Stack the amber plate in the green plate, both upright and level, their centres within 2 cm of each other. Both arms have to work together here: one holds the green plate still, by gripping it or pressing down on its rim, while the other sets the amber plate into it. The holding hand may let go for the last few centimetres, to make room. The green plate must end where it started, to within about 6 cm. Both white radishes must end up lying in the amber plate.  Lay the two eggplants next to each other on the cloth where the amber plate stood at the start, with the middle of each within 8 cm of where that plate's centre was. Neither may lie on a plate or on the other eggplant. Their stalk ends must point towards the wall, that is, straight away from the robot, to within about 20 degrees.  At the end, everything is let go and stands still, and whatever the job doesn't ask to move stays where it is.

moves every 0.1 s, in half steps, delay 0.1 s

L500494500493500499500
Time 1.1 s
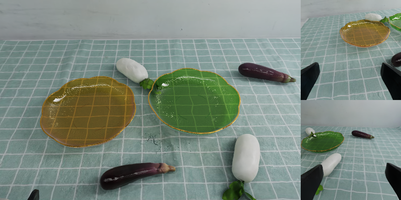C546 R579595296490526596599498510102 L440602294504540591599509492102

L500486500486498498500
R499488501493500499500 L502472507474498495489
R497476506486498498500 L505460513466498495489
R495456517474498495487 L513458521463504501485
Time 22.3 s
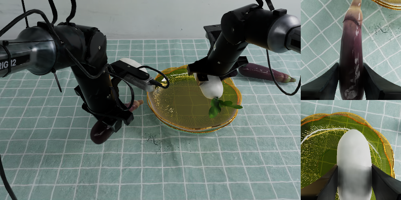C546 R538614375493592538598499521047 L477614339506599510582501442035

R491548516 L483520533499468501490
R492532512 L478520537500462500490
R493520510 L476524546500456500490
R495518506 L475526550501452499490
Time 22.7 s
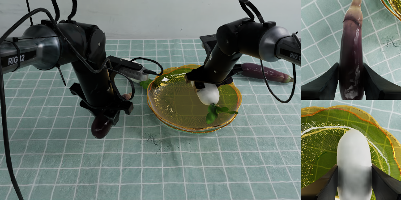C546 R537621377492592538597499523046 L475616345504599511592500460035

R497514503501500501523 L476528552501452499490
R497512503501500501523 L476532552501452499490
R497510503501500501519 L479548549501464499490
R497510503 L481562543501474499490
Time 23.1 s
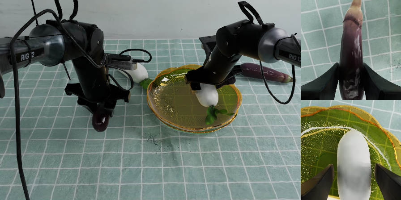C546 R537621377491592538597499523067 L471620352501599512599500485035

R497494500 L490560529501488499490
R500478497 L496550519503494500490
R507448496501496499500 L500530511
R514422497500494497500 L500518506
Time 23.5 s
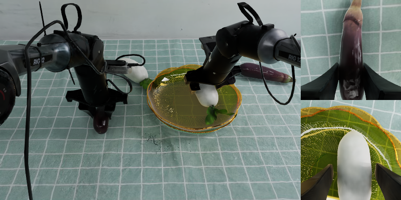C546 R537621377491592539597499523068 L469628357501599512600500494035

R516416498503492497500 L500514500
R536430506505482491500 L501514499500502500522
R556448511507470487500 L500512497500502500522
R570468516507462481500 L500512497500502500517
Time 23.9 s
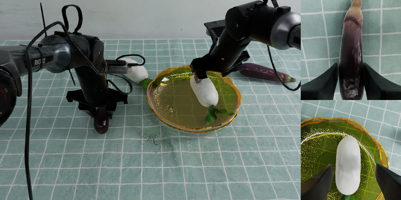C546 R541611378491591540595496530068 L469628357501599513600500494045

R574478520508458480500 L500510497
R571488521508456480500 L501494499
R570496522508456480500 L501476499
R567500522509458481500 L491448497
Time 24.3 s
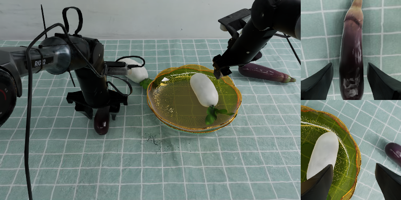C546 R553609382491591541585486551068 L469629357501599513600500494055

R563502524511460483500 L484422496
R544504517508470488500 L484424499501502501500
R539504514505472489505 L463434501503508503505
R539508514505472489505 L443444502506514505505
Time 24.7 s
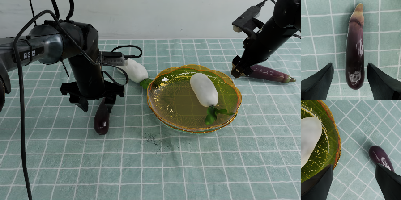C546 R563609385490590543571477566069 L467621356500599513600500493056

R540508516505472489500 L431448501506518505500
R544506520507472487500 L421454500507520507508
R546502521508472486500 L418462497506520508508
R545500523510472487500 L421466497504520507500
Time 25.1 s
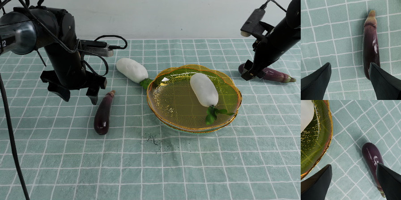C546 R571612387489590543559471576072 L456613358499599517599503485065

R545498523510472487500 L421466500506520508500
R546496524510472487500 L419466501506522508500
R545496523510472487500 L422468501506522508500
R549494521507478490500 L422466501507520507500
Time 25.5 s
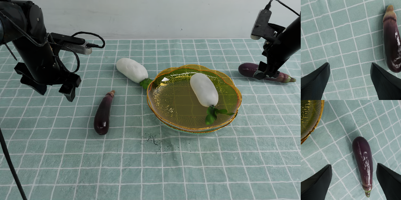C546 R579612390489589544544464582072 L442609358497598520596508474067

R546492518504482493500 L429466499506518505500
R540492516503488494500 L439466500506516505500
R533494509501490496500 L453470500504514504500
R519496504499492499500 L475474501504510501500
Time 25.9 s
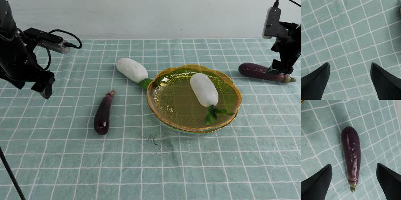C546 R587612394489588547534459585072 L430606358495597522593513465067

R506498500 L482472502503506500500
R497498497 L483472501504504498500
R494498497 L482472502
R494498497 L483474501501504499500
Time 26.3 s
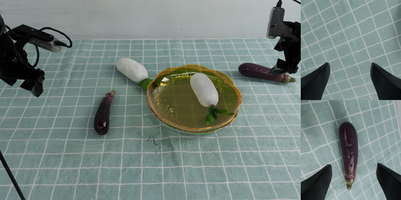C546 R589612394488588546532459585072 L425604358495597523591514462067

R494498497 L486476500
R496498499 L487478499
L487480499501502499500
L487482499
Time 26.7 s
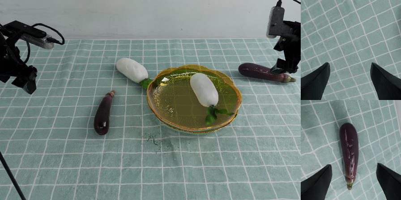C546 R589611394488588546532460586072 L422602359495597524591515461067

L494484500
L500486500
L503488500
L504488498
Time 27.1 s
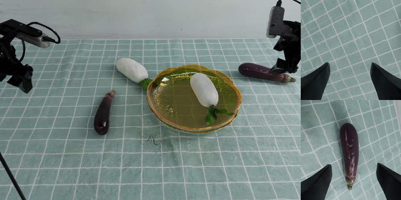C546 R588611394488588546532460586072 L421601359494597524590515460067

L503488500
L503488500
L503490500
L503494500
L501496499
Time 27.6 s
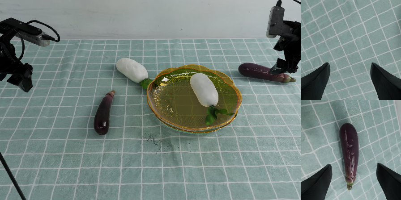C546 R588611394488588546532460586072 L421600359495597524591514460067

L500496500
hold
hold
hold
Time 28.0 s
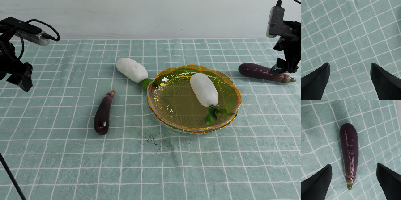C546 R588611394488588546532460586072 L421600359496597524591514460067

R497514506
R496528516
R492550529501498499500
R491564541
R493546534
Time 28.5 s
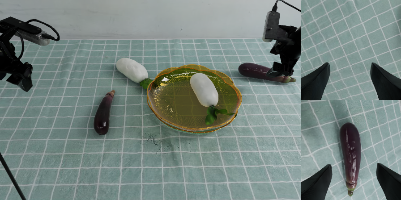C546 R588617396487589544531461587072 L421600359496597524591514460067

R495540531
R497534530
R498526528506500500500
R498522523
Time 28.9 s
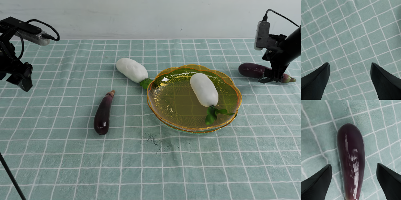C546 R586625400487589544530461587072 L421600359496597524591514460067

R499514510506500500490
R497508500506502500490
R496506496504502498485
R496506493503500500489
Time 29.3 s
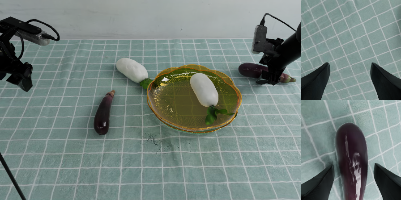C546 R586628401487588545531460587061 L421600359496597524591514460067

R496506493503500500460
R498504496503500500460
R499500499501500499460
R499500499500500500460
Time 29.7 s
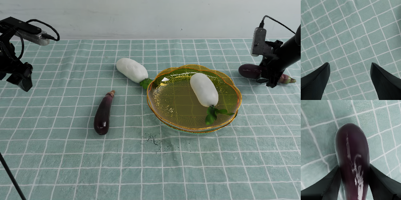C546 R585629400487588546531460586040 L421600359496597524591514460067

R499482499500500500461
R500464497501500499461
R496426493
R493390493501498499490
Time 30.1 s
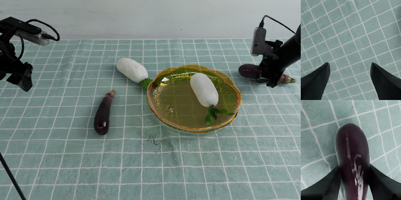C546 R585628399486588545530461587040 L421600359496597524591514460067

R494406497
R499440499
R504478498
R506494497
